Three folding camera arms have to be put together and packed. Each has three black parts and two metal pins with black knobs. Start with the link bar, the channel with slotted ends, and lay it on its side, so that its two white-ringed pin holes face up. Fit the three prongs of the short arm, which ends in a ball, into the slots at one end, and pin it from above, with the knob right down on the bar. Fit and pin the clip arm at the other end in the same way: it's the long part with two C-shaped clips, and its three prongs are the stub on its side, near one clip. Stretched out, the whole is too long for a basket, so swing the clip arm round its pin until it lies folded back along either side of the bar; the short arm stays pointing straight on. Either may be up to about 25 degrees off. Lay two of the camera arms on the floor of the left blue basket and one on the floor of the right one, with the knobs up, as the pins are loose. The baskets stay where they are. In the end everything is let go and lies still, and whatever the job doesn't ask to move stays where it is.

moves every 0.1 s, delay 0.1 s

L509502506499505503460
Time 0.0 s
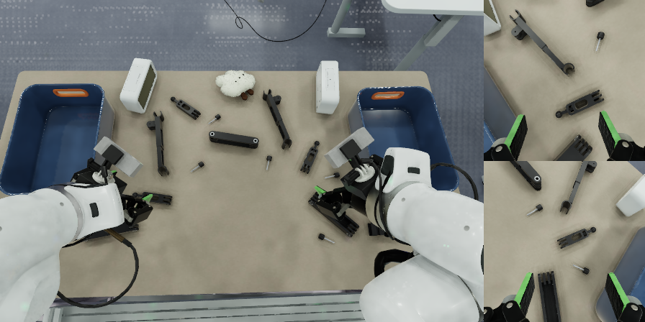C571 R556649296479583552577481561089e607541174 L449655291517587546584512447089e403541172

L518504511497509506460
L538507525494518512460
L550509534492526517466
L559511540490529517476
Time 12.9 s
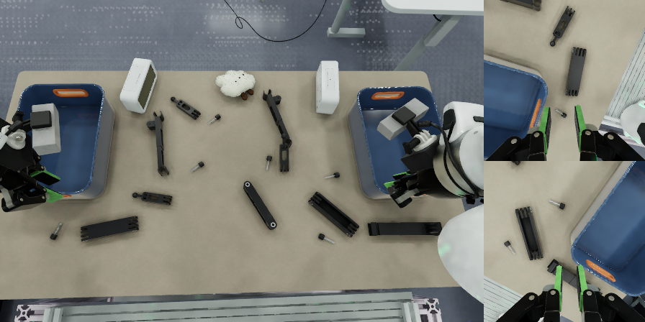C571 R580638290500599515581491558025e609542170 L421632283518598491539484409033e403541173

R446526532503523496516
R447525529509523500507
R445527528513521504500
R446528525519517511500
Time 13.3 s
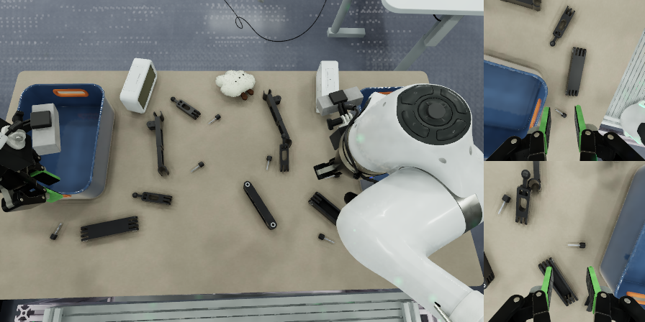C571 R556650302507598521595487528046e600542190 L421632283519598491539484409033e403541173

R448528523522515514500
R464521515517510512500
R478514510510506507500
R492502507504503502500
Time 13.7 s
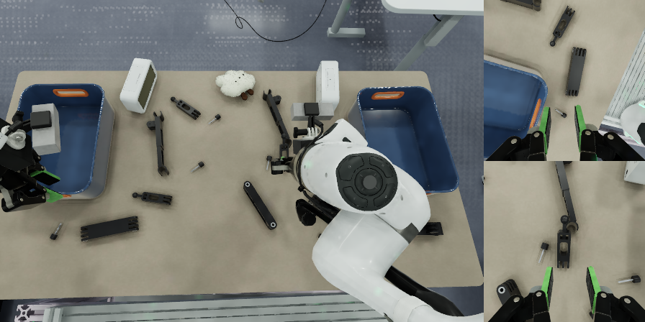C571 R537660309496590543600500508046e596544199 L421632283519598491539484409033e403541173

R498499503
hold
hold
hold
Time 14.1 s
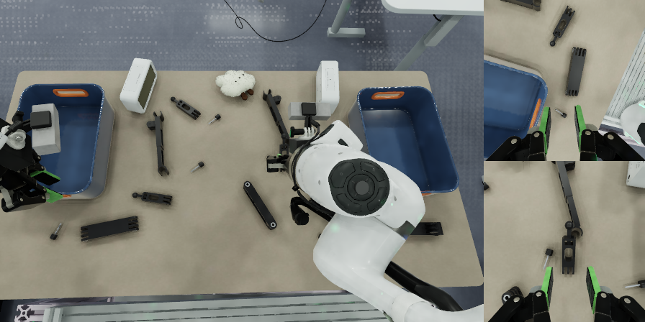C571 R536660310496589546600501507046e595545202 L421632283519598491539484409033e403541173

hold
R499511504
R497522508499501501500
R497531508
R499530505
R500523501
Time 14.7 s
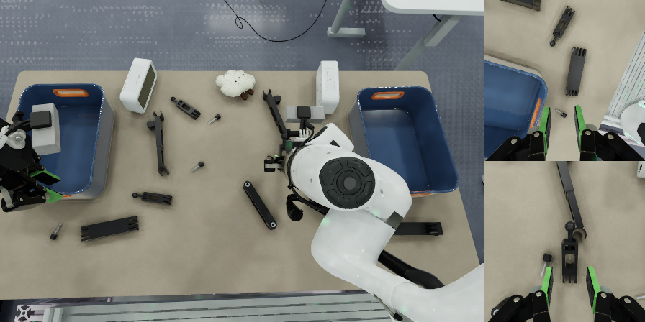C571 R535669312496590544600502506046e594548208 L421632283519598491539484409033e403541173

R500519501
R500511502501500500460
R499504502501500500460
R499499501501500500460
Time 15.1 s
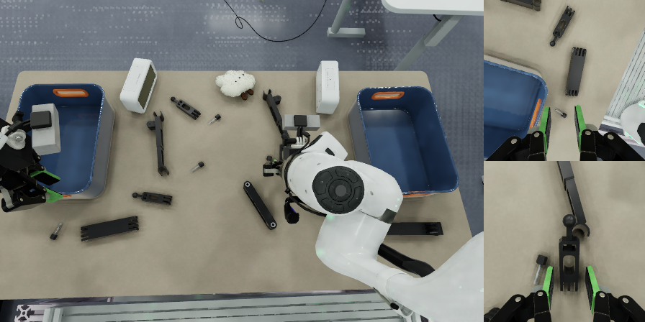C571 R535676312496589545600502506039e592550213 L421632283519598491539484409033e403541173

R500499500500500500466
R497487499501497498476
R493475497502493497479
R478470492505479490479 L509502502498500496500
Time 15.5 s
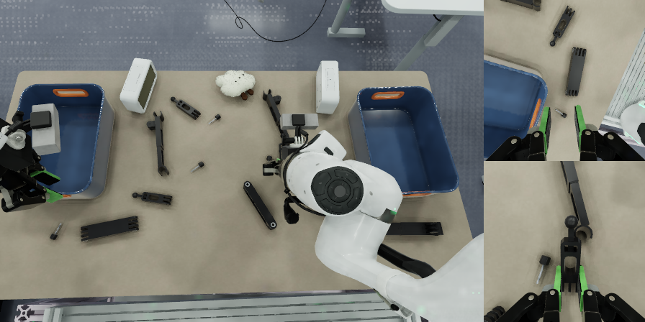C571 R534673312496589546600500509022e592549212 L421632283519598491539484409033e403541174

R468478487507467484479 L518504504496499493500
R461485486508464483490 L537508509491497487500
R463484489509464482490 L551509514488496482500
R464482489510465481490 L560511517486496478500
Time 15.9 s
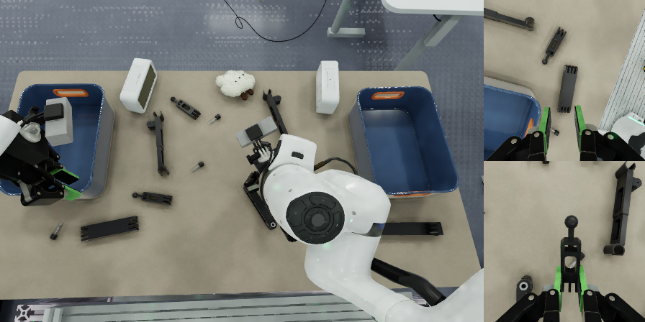C571 R520664307491585553582476552022e591547206 L432634285533593484538472412033e403541181

R462483488511466480490 L559511517486496478500
R462483488512466479490 L560510516486496478500
R463484489512467478490 L561510516485496479500
R463484489512468478490 L558512513486497481500
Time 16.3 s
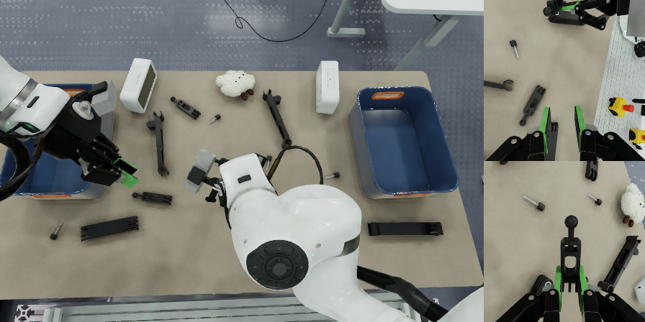C571 R504657301486578561534446577022e588547203 L457639291562573471530444423033e406546201

R462484489512469477490 L554513511488498483500
R471488493510476482490 L535509504494499490500
R480492495507484488490 L519507498498500497500
R492496500503493495490 L505502497
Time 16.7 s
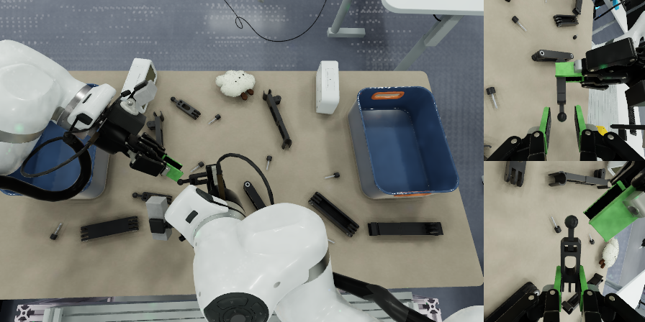C571 R490651296482573566485431571022e586547202 L475644295576555464519429432033e409553215

R498499500 L502501498
hold
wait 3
L508505498
L514508496499502500500
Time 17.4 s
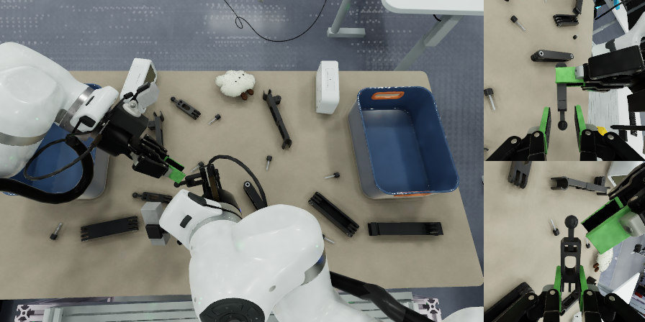C571 R489650296481572567481430569022e585548202 L476645294576555464519429432033e410553215

L516510495
L513509496
L506504498501499500466
L503502498501500500466
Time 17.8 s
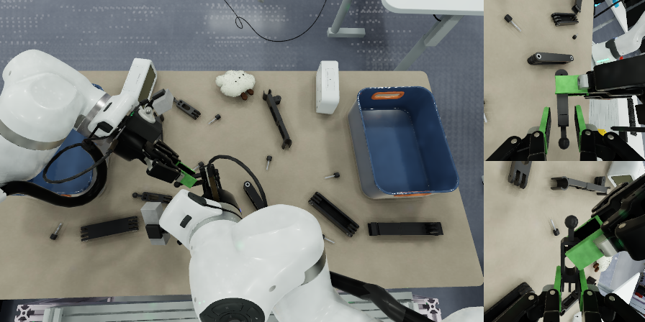C571 R489650296481572567481431569022e585548202 L482649293575555463518429432032e412554217

L500500499500500500468
L500500500500500500479
L499500500500500500485
L499500500500500500485
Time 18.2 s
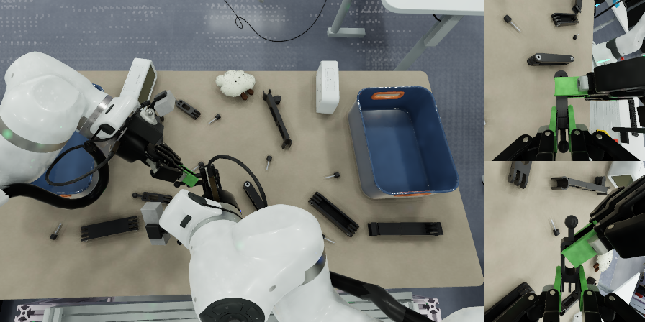C571 R489650296481572567481431569022e585548202 L482649292575555463518429432014e412553216

R500499500501500500518 L500500500500500500485
R500499500501500500518
R504491490500500500518
R509483481498501499511
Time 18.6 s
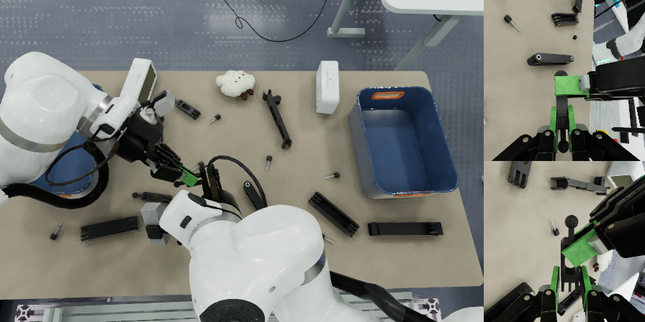C571 R489650296481572567481430569033e586547201 L482649292575555463518429432014e412554216

R530492472488507498500 L506505505507508499490
R528502481489507498500 L505505505507508499490
R537512481483509498500 L509508510510511500490
R546517479479515497500 L511511513517520497490
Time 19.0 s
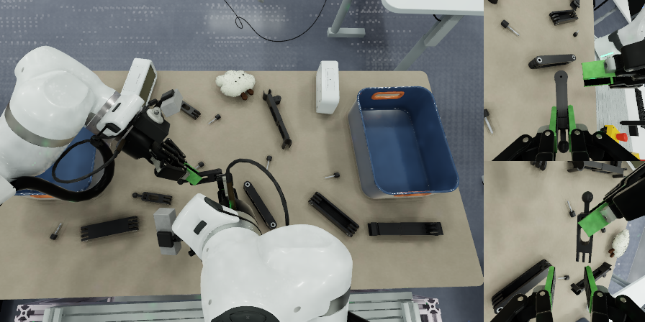C571 R499648287489580559486440579040e591544192 L484650294572557461511435425014e413556219

R562522472473519494500 L518514518522526497490
R558520474475519493500 L521518520520528496490
R556523477476519492500 L517517519520529495490
R556523479478519490500 L516514519518530495490
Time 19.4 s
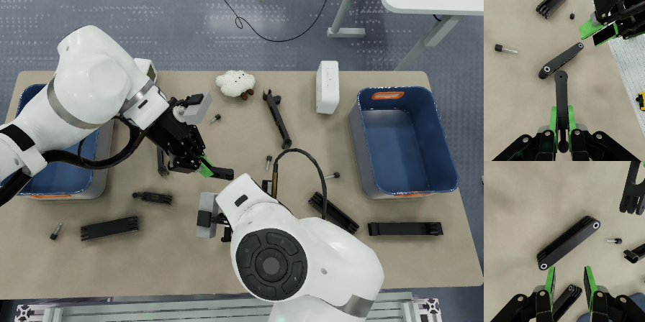C571 R523657278510596528507472596040e594543189 L491657300560567455476461411014e418563227

R555522479479520488500 L517514519516531495490
R552522479481519487500 L518515519514532494490
R550520481483518487500 L517516520513532493490
R535513487489513490500 L516520518511531493490
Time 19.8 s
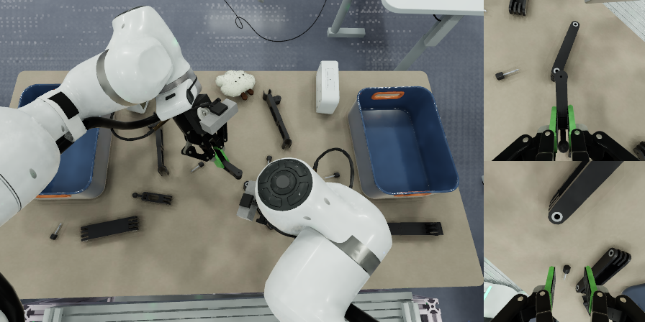C571 R547667269531595493532496595040e593544195 L498663308543574448434486426014e424578238

R520507492493507493500 L517523516509530493490
R506501498498503497500 L512523508504517496490
R502500500 L505519502501504500490
L499506498
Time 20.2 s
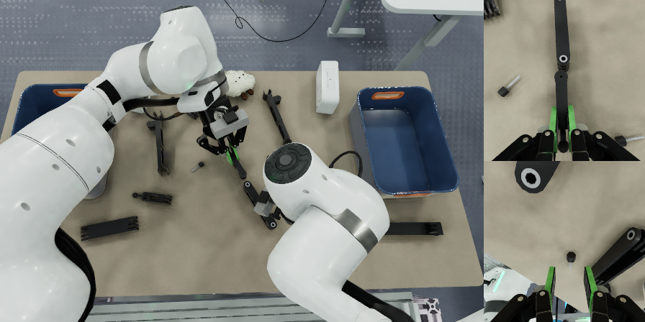C571 R555670266537591481542501591040e592545200 L503673312532576444414499450014e431598246

L499499498
hold
hold
hold
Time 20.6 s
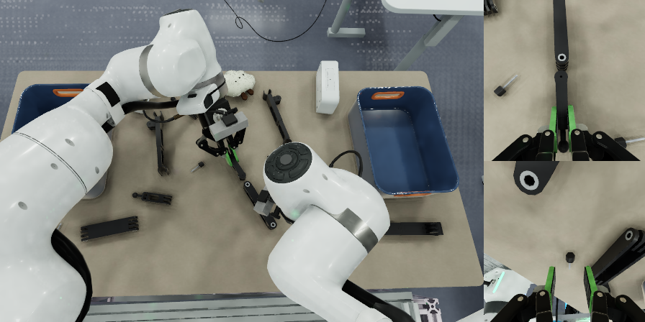C571 R555670266537591482542501591040e592545200 L503673312532577444414499449014e431597246

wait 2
R505509499500501500500
R508517497500503499500
R507520498
R502515501
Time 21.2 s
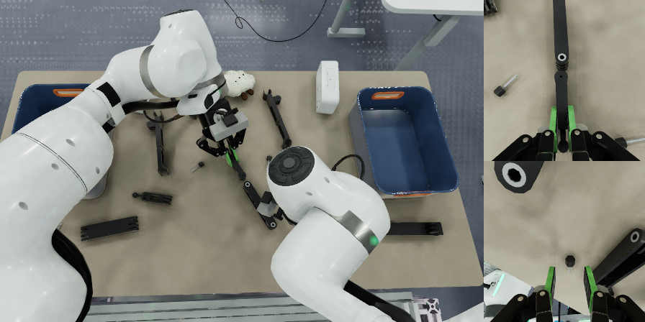C571 R557674265538591481544501590040e592546201 L503673312532577444414499449014e431597246

R499506501500500501461
R500503500500500501461
R500502500500500500463
R500501500500500500473
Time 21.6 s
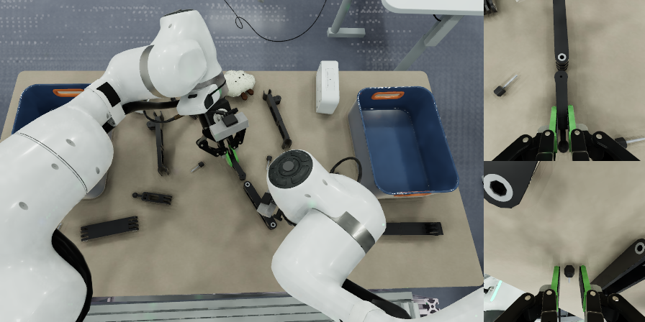C571 R557677265537591481544501590023e591546203 L503673312532577444414499449014e431597246

R496489503500499504482
R493477505500499508488
R481474513501496520488
R472482519501494530488
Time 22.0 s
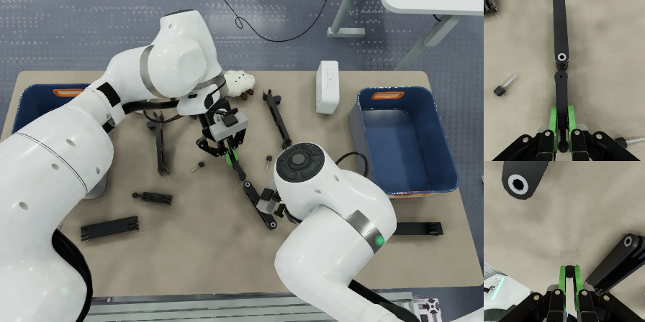C571 R554671268529594482542504591012e593545199 L503674312532577444414499449014e431597246

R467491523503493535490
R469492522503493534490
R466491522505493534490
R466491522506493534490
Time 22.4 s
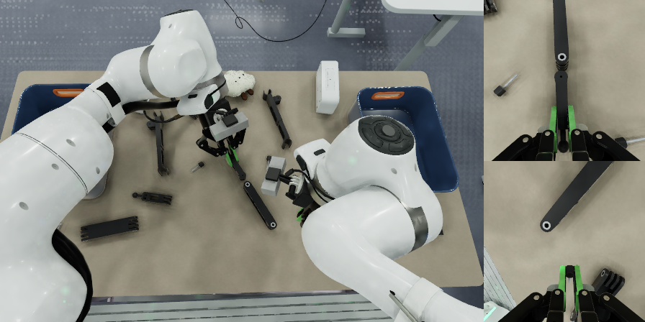C571 R541665277484598487526517595012e598543194 L503674312532577444414499449014e431597246

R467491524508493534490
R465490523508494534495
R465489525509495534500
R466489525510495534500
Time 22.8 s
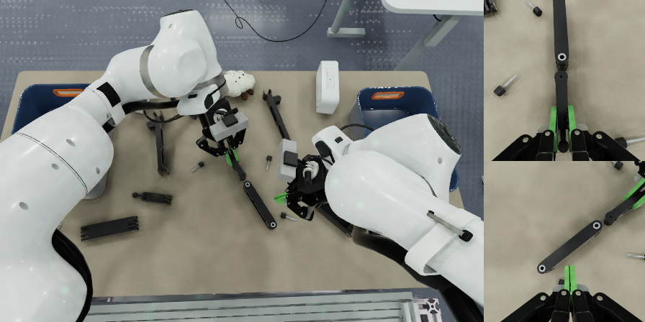C571 R526660286440580492508516598001e598544197 L503674312532577444414499449014e431597246

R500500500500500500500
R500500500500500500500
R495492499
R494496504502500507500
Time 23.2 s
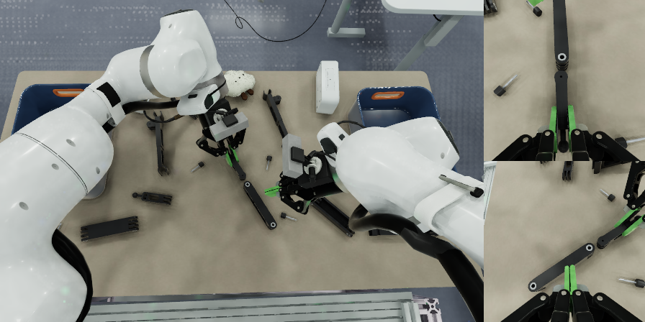C571 R521658289429570493503513599001e597545201 L503674312532577444414499449014e431597246

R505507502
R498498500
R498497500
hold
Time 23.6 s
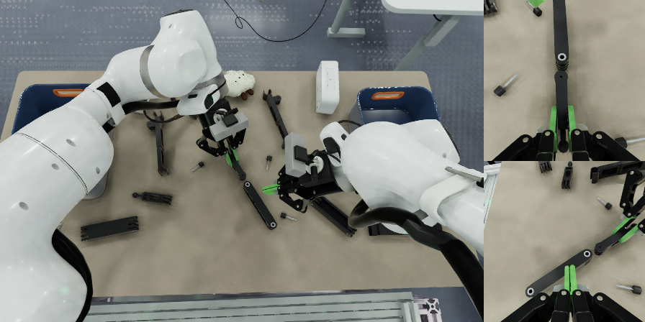C571 R521658289427568494502512599001e597545202 L503674312532577444414499449014e431597246

hold
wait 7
R501503508488508494536 L498488499
R503506515477516488536 L496475499500499501490
R503509521472520483534 L476463492499491508490
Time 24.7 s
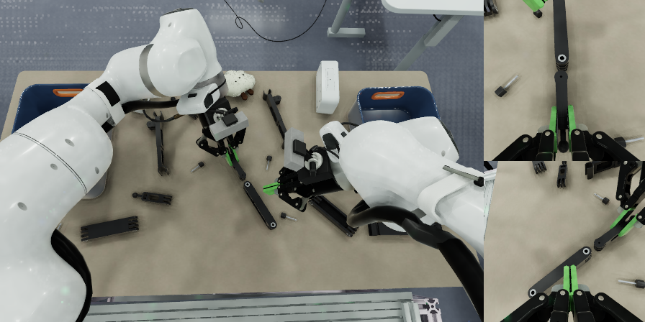C571 R522659291430571492512523597007e597545203 L503671312532577444414499449014e430594245

R503508519472521483524 L457462485499483514490
R503505511482513488515 L467479486500489509490
R503504513482515486506 L469483486500488509490
R505507516477523482500 L464485486499483514490
